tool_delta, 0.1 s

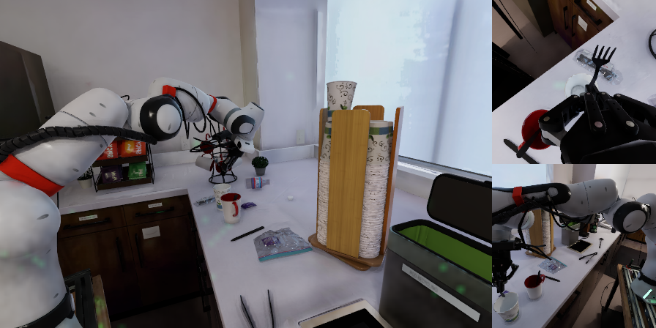R -121 333 1075, -50 85 19, 35 -1 94, 8. Camera 511, -1 27 96, 100 5 0

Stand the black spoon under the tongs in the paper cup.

R489489536497505509492
